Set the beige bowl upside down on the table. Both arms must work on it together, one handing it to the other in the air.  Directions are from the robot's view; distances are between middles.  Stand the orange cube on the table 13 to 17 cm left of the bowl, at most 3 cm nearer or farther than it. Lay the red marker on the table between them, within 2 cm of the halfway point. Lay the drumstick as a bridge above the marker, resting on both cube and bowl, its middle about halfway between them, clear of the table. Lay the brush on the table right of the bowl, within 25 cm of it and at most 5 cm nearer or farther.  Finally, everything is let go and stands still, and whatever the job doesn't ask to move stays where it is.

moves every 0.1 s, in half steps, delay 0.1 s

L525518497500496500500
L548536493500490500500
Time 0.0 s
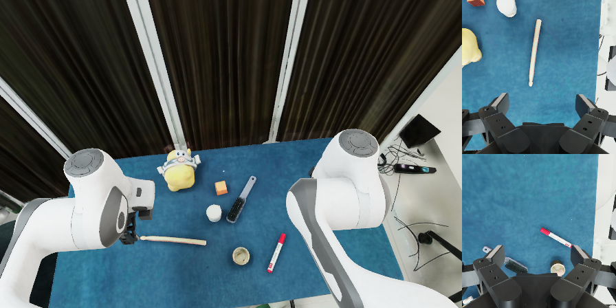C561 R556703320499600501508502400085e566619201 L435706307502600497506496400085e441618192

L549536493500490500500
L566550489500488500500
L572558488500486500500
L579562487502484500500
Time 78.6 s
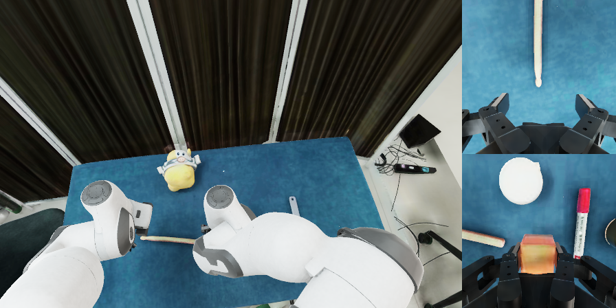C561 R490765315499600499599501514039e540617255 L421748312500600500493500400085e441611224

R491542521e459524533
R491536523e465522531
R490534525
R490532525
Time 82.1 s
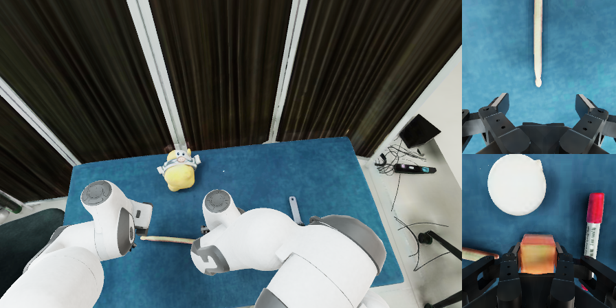C561 R489773318500600500599500514039e532621261 L421748312500600500493500400084e441611224

R500500502500500500529 L500500500500500500460
R500500502500500500522 L500500500500500500474
R500502500500498500508 L500500500500500500488
R500502500
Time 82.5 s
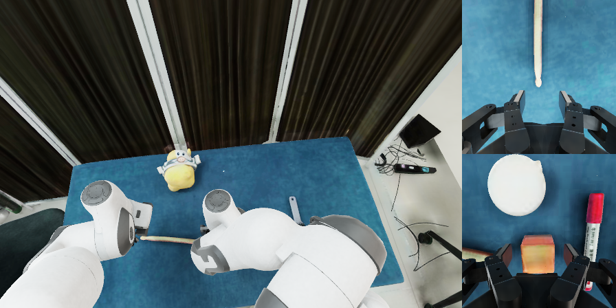C561 R489773318500600500599500514068e533621261 L421748312500600500493500400044e441611224

hold
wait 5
R498472500 L508504499
R500444500 L518506501
R510418501 L524508499
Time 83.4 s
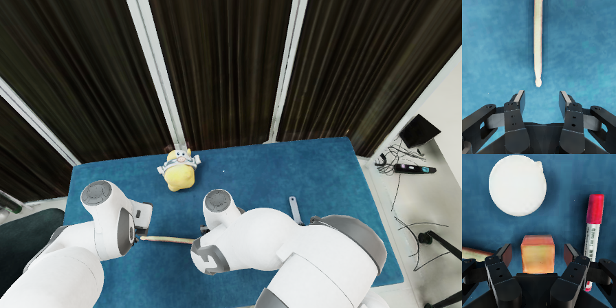C561 R489772318499600500599501514068e535620260 L422748312500600500493500400044e441611224

R522398503 L528510500
R532392503 L529510498
R558410502 L529512498
R579432501 L527514496
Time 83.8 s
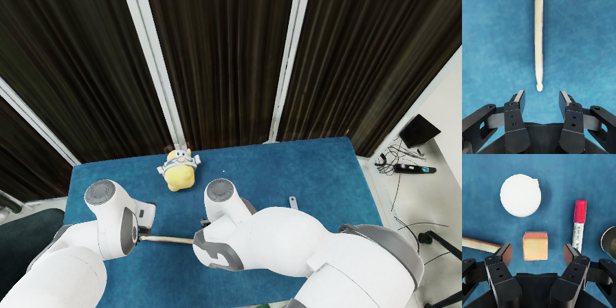C561 R493756320498600499599502515068e546615254 L425748313501600500491500400044e442611224

R596452504 L527514496
R581472501 L523514495
R584482506 L523514497
R586488508 L525516497
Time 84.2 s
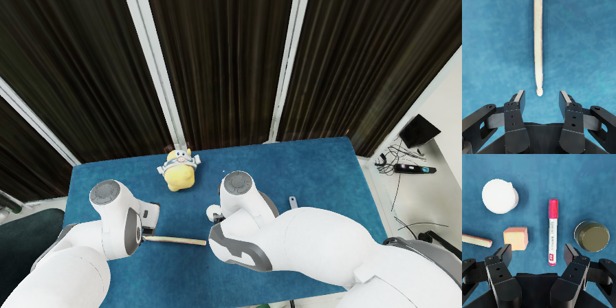C561 R503752321498600499599503513068e555613250 L427748312501600499491499400044e442611224

R597492512 L527516498
R581492512 L523516497
R585490512 L524516499
R587488512 L524518499
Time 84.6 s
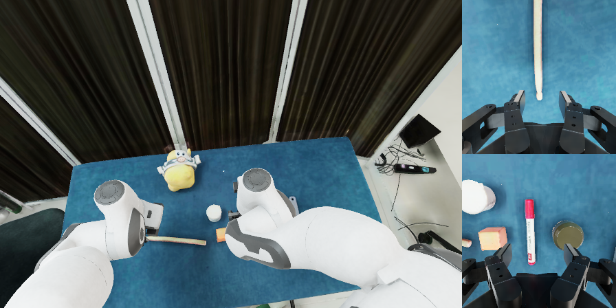C561 R515752323498600499599502513068e561612248 L430749312501600499491499400044e442611224

R597488514 L528518500
R581488510 L524518499
R583488510 L524520501
R585488510 L526520502
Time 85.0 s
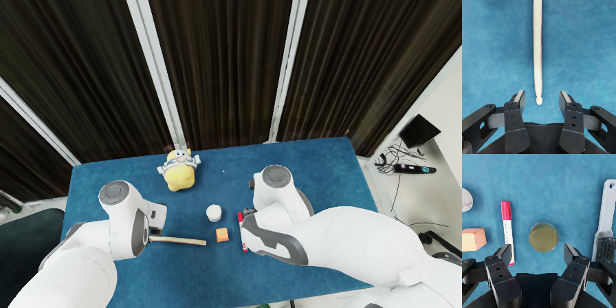C561 R527751325498600499599502513068e566612247 L432749312501600498491498400044e442611224

R595488512 L528522502504496501500
R579490509 L524522503
R583488510 L524522503504494501500
R585488510 L524522501502494502500
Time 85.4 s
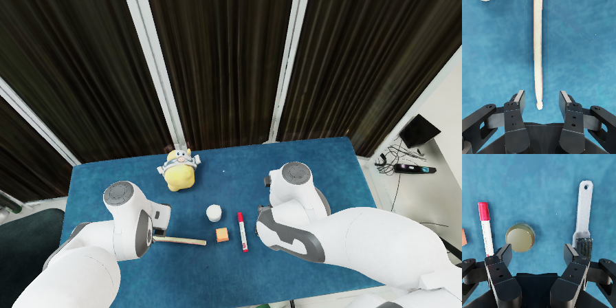C561 R540751327498600499599502513068e570612244 L435750312501600499490499400044e443611224

R595488512 L528522502502494502500
R579490509 L526522504502496502500
R583490510 L524522503
R585490510 L523522505504494501500
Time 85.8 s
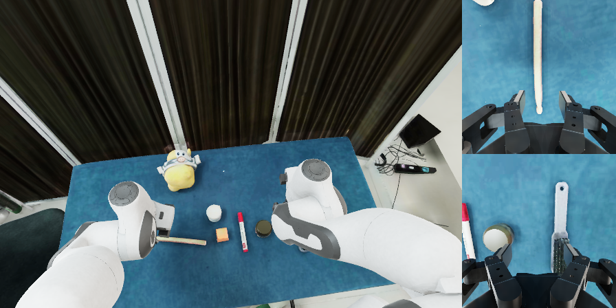C561 R550750329498600500599502513068e573612243 L438750311501600498490498401044e443611225

R595490513 L523520505504494501500
R581490512 L522520503504494501500
R585488514 L522520503504494503500
R590486519501498494500 L522520503504494503500
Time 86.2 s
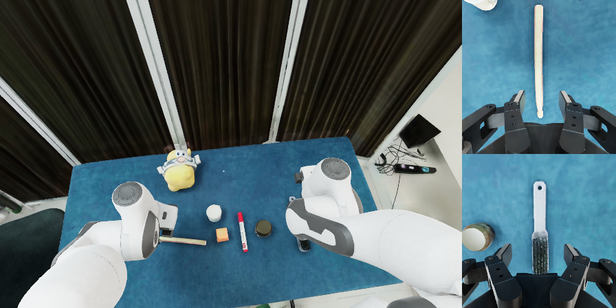C561 R562751330497600500599503513068e575612242 L440751312501600498491499400044e443611225

R600484524501498494500 L524522501
R588484523501498492500 L520520501
R591484525499498492500 L522522501
R588486523499498492500 L520520501
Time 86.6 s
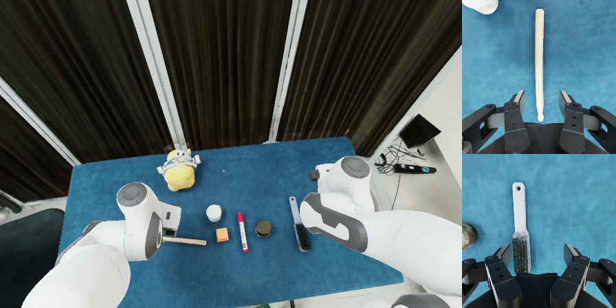C561 R574749332496600501599504513068e578612241 L442752312501600499491499400044e443611226

R586490522499498492500 L522520503
R580492521499498492500 L520520503
R572494520497500490500 L520520503
R562496519497500490500 L518520503
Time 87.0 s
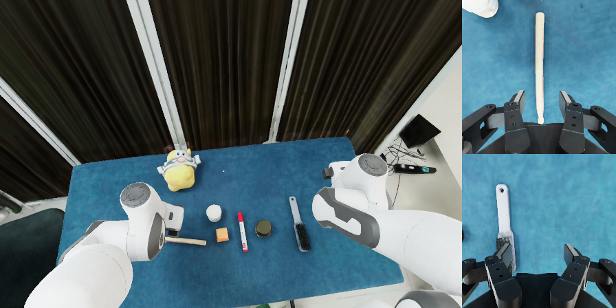C561 R582748333495600502599505514068e579612241 L443752312500600499491499400044e444611226

R556498518495500489500 L518520503
R552500517495498489500 L518518503
R550502515495500489500 L516518502
R548504515495500489500 L516518502
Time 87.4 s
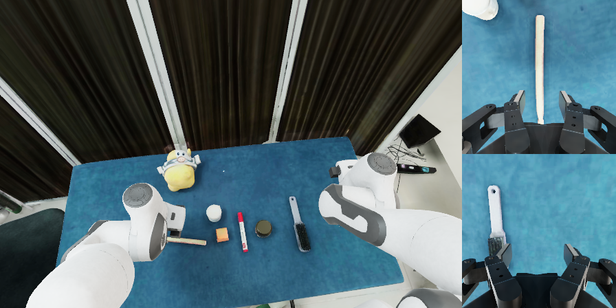C561 R586747334495600502599504514068e579612241 L445753312500600499491499400044e444611227

R548504515495500489500 L516518502
R546504517495500489500 L516518502
R542504516495500491500 L514518502
R536504515495502491500 L512516502
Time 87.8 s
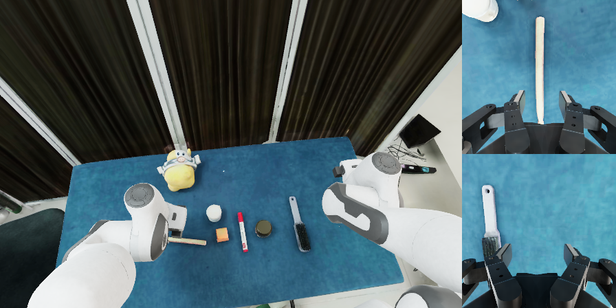C561 R589747334496600502599504515068e579613241 L445753312500600499491499400044e444611227

R530504514495502491500 L512516504
R526504514495502491500 L510516503
R524504514495502491500 L510514501
R524504514495502491500 L506512499
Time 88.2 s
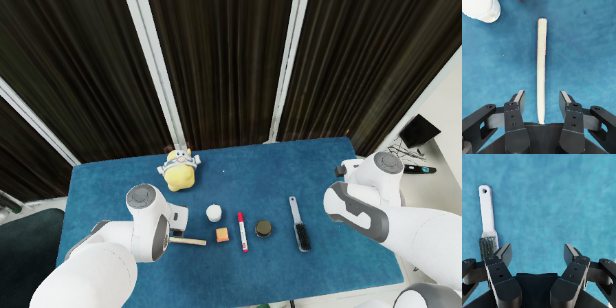C561 R590747335496600502599503514068e579612242 L446754312500600500493500400044e444611228

R523504511495500491500 L502506500
R515504508497500493500
R507504505 L496498501
L496496501
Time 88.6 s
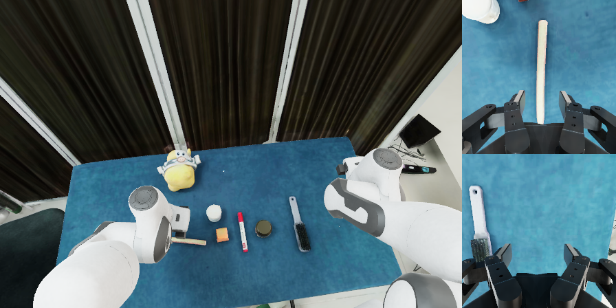C561 R593748336500600500599500514068e577612245 L447755312500600500493500400044e444611230

R494500499 L496496499
R494498499 L496496499
R494496497 L496496499
R496496497 L496496499
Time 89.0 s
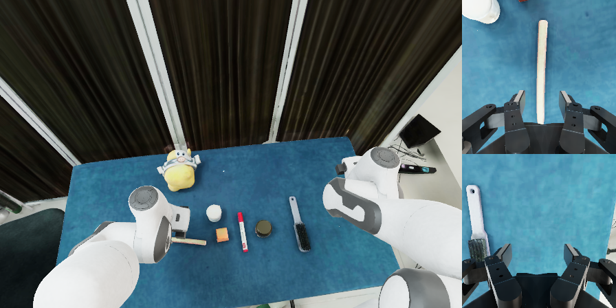C561 R593748336501600500599499514068e576612246 L447755312500600500493500400044e444611231

R496496497 L496496499
R494496497 L496496499
R494496499 L496496499
R494496499 L496496499
R494496499 L496524501
R494496499 L494552501
R494496497 L496554499
R494498497 L498570498496502499500
R497500495 L502574498
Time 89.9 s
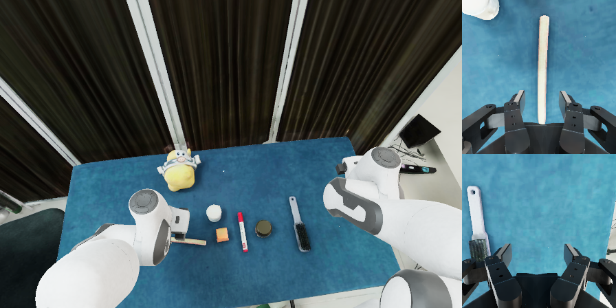C561 R593748337500600500599500514068e576612246 L446759312500600502493501400044e443612235

R497502495 L504574503
R499502494 L506568503
R499502496 L507560505
L507550507
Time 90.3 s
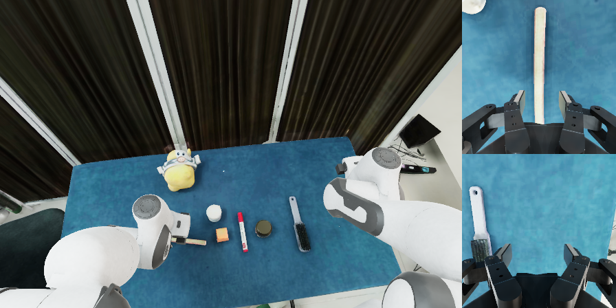C561 R592748336500600500599500514068e577612245 L446767311499600501492501400044e441613244

L505542511
L502534512
L500532512
L500532512
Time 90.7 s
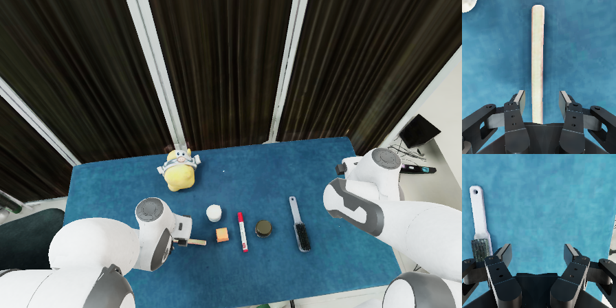C561 R592748336500600500599500514068e577612245 L446771311499600501492500400044e439615250

L503534510
L503532510
L505528509
L507524509
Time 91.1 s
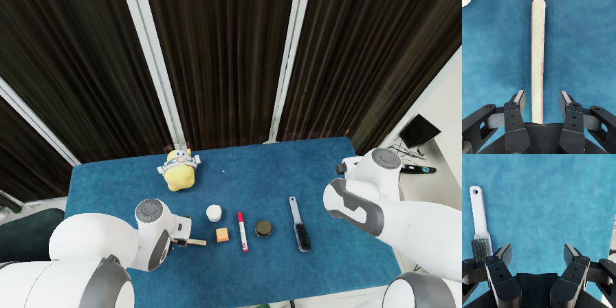C561 R592748336500600500599500514068e577612245 L445773311499600500492500400044e438615253

L508518511
L508516511
L507516511
L507516509
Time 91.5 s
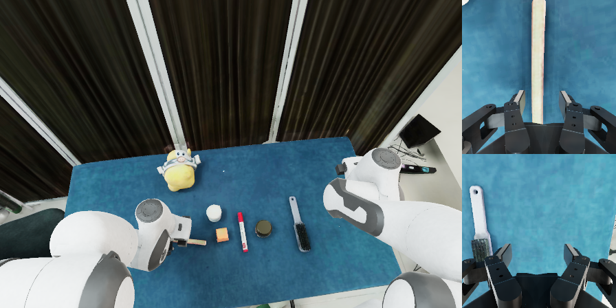C561 R592748336500600500599500514068e577612245 L446774311500600500492500400044e438616254

L505516509
L505512507
L501508504
hold
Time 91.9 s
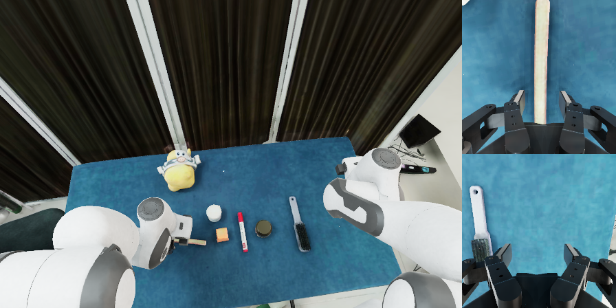C561 R592748336500600500599500514068e577612245 L446776312500600499492499400044e438617257

hold
L498494498
L500494498
L500494498
L500494498
L498494498
L498494498
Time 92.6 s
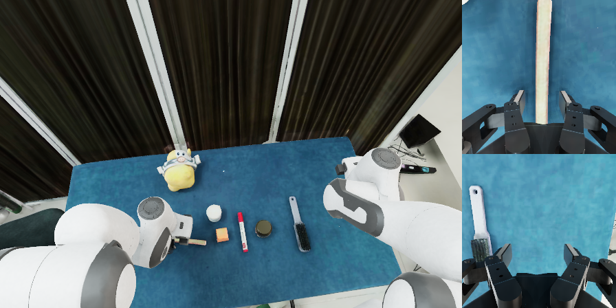C561 R592748336500600500599500514068e577612245 L446776312500600499492499400044e438617258

L498494498
L498494498
L498494498500500500460
L498494498500500500460
L498494498500500500460
L499494496500500500470
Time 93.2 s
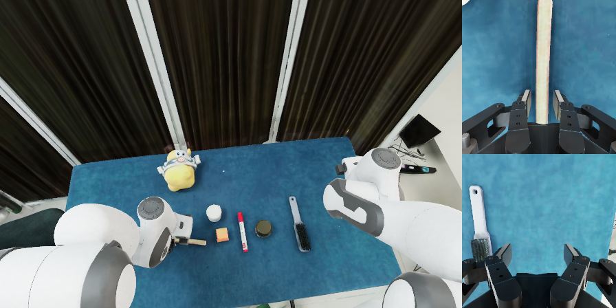C561 R592748336500600500599500514068e577612245 L446776313500600500492500400016e438617258

L499496496500500500484
L499498494500500500485
L501500494500500500485
L501500496
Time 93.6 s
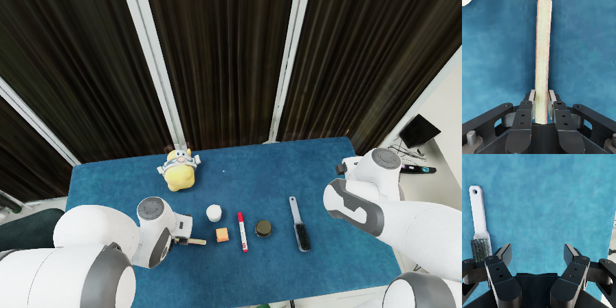C561 R592748336500600500599500514068e577612245 L446775312500600500492500400015e438617257

hold
hold
hold
L500476500
L500450500
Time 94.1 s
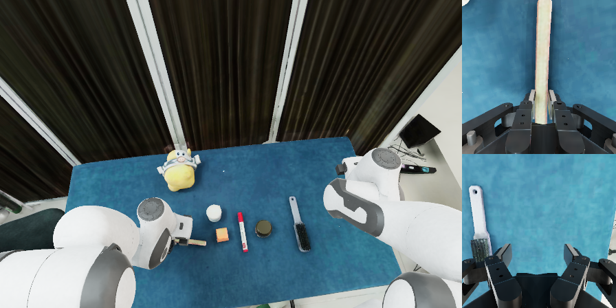C561 R592748336500600500599500514068e577612245 L447775312500600500493500400015e439616254

L510414501500498500490
L518386501
L542392502500498502490
L562410503502496502490
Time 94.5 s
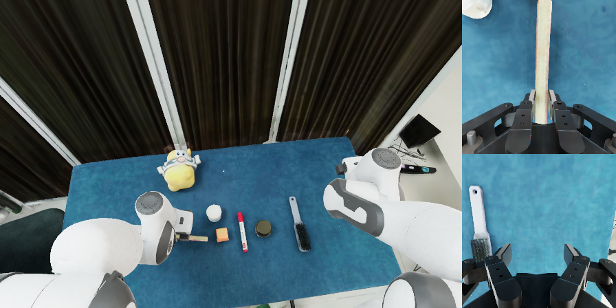C561 R592748336500600500599500514068e577612245 L449763313501600499496499400015e442613243

L578436503500494502490
L592466503498492500490
L600484506496490499490
L605494513496490497490
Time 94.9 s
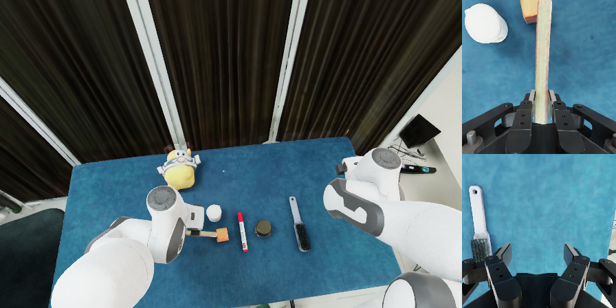C561 R592748336500600500599500514068e577612245 L460755313499600502498502400015e447611231

L609496517494490497490
L612500520494490497490
L612504522495490495490
L614510522493490495490
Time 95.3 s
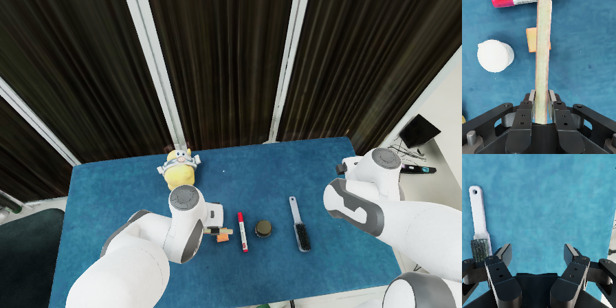C561 R592748336500600500599500514068e577612245 L474752314499600503504503400015e449612231

L614514522492490497490
L612516524490490497490
L616518524490490497490
L616518524490492497490
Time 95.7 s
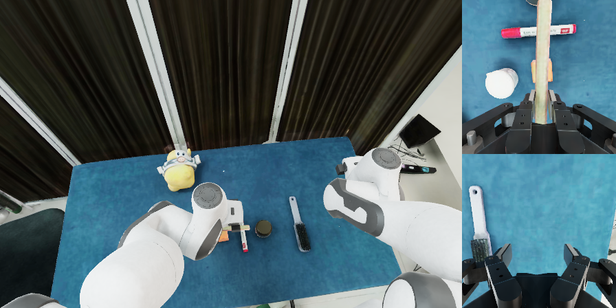C561 R592748336500600500599500514068e577612245 L488752316499600503509503400015e450612236

L602520523490492497490
L594530521492494497490
L584538520492494499490
L574544519492494499490
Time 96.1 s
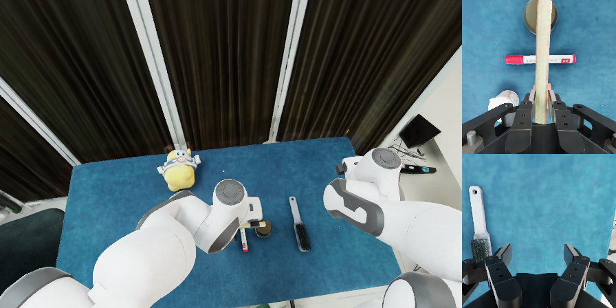C561 R592748336500600500599500514068e577612245 L500753317499600503512503401015e450614243

L560550517492494497490
L544552516492496497490
L532552517492498497490
L526548518
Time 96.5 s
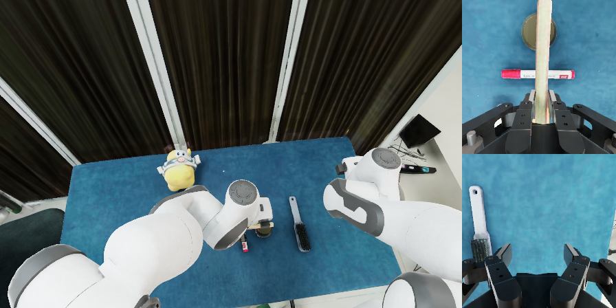C561 R592748336500600500599500514068e577612245 L505757317499600501514501401015e451616251

L523542519
L522540517
L520540517
L520542517
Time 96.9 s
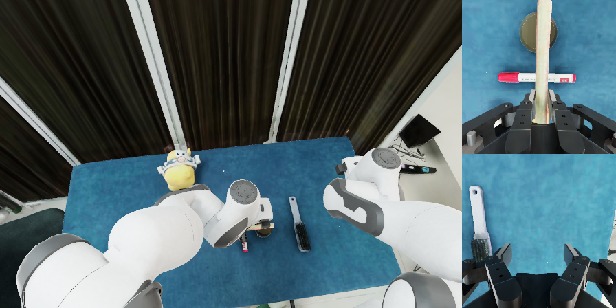C561 R592748336500600500599500514068e577612245 L506760317499600500514500401015e451617255

L520540517
L520536517
L520530517
L518526517
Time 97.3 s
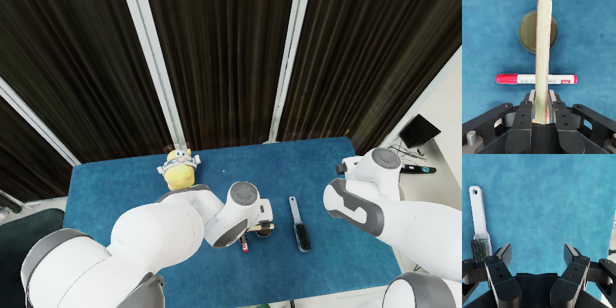C561 R592748336500600500599500514068e577612245 L506762317500600500514500401015e451618257

L518524517
L518524517
L516524512
L513522506
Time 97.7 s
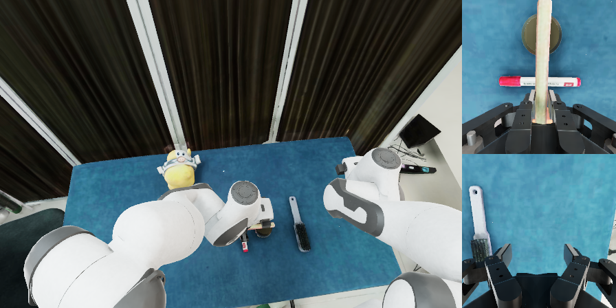C561 R592748336500600500599500514068e577612245 L507763319500600501514501401015e451619259

L508516501
L502508498
hold
L496494499
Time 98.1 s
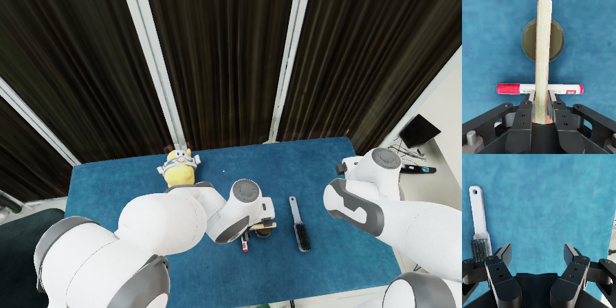C561 R592748336500600500599500514068e577612245 L509766320501600498515498401015e451621263

L496492499
L496492499
L494492499
L494492499
L494492499
L494492499
L494492497
L494494497
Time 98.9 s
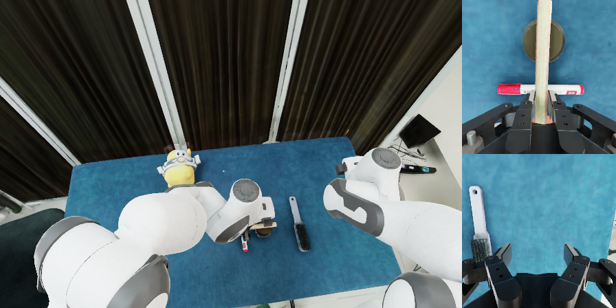C561 R592748336500600500599500514068e577612245 L509765320501600499515499401015e451621262

L495496495
L495500493
L495502491
L497502493
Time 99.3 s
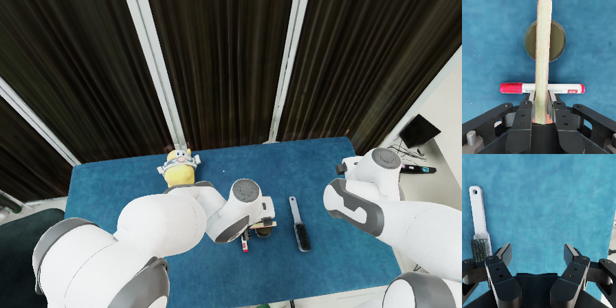C561 R592748336500600500599500514068e577612245 L508765320501600499514499401015e451620262

L499500496
hold
hold
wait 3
L502500498500498500529
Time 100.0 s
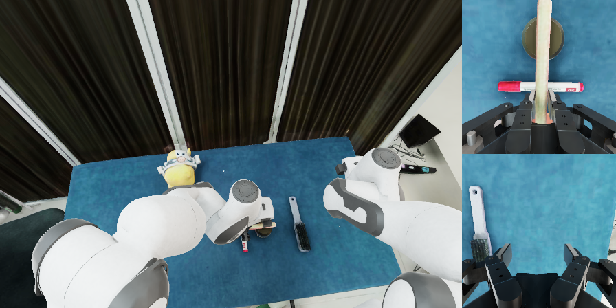C561 R592748336500600500599500514068e577612245 L508765320501600499515499401015e451620261

L502500498500498500529
L502500498500500500529
L500500500500500500520
L500500500500500500509
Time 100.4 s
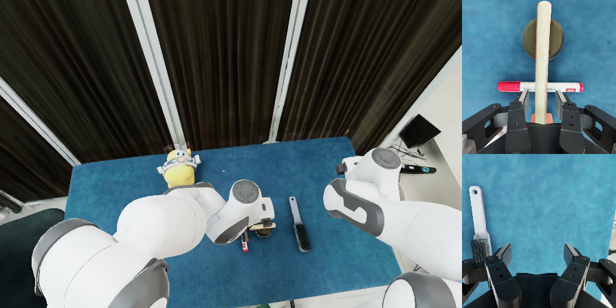C561 R592748336500600500599500514068e577612245 L508765320501600499515499401044e451620261

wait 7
L500474500
L500448500
L490410499
L480380497
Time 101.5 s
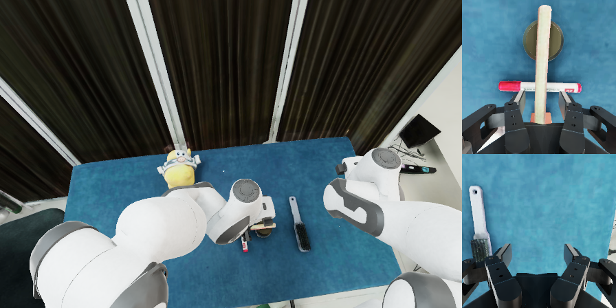C561 R592748336500600500599500514068e577612245 L509758319501600498517498401044e451617254

L462368497
L450366495502506502500
L443384492502506502500
L443400488502506500500
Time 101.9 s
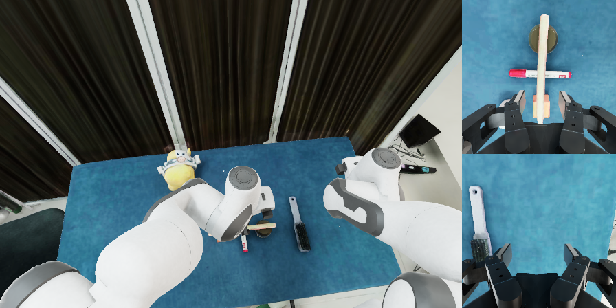C561 R592748336500600500599500514068e577612245 L505741319500600499517499401044e451613239

L459438490
L473470494
L486494496
L494506497496504497500
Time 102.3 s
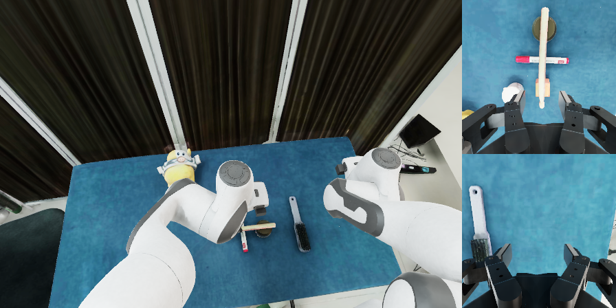C561 R592748336500600500599500514068e577612245 L500732318499600501516501401044e450612227

L498506502496504497500
L501504504
L503500505
L505500505
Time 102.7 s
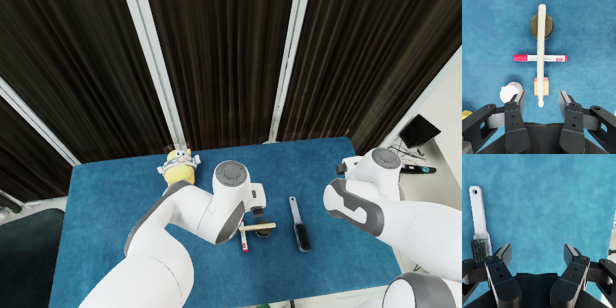C561 R592748336500600500599500514068e577612245 L499733318500600500514500401044e450612226

L506500503
L506500503
L506500503
L506500503
L506500503
L506502503
L506502503
L504502503
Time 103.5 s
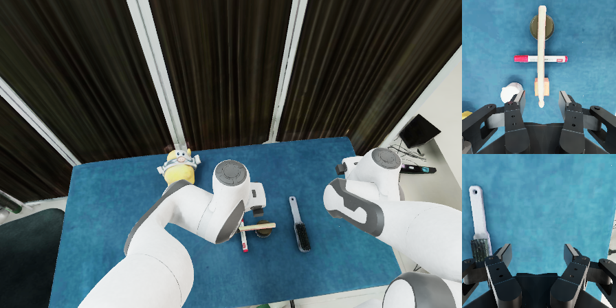C561 R592748336500600500599500514068e577612245 L499733318500600500514500401044e450612227

hold
hold
hold
hold
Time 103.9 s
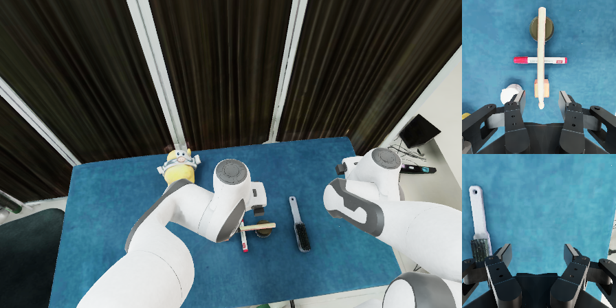C561 R592748336500600500599500514068e577612245 L500733318501600499514499401044e450612228

hold
hold
hold
hold
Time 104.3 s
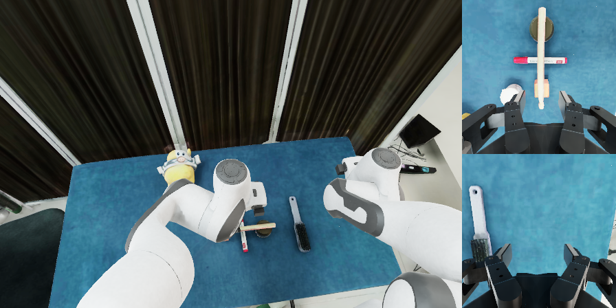C561 R592748336500600500599500514068e577612245 L500733318501600499514499401044e450612228

done
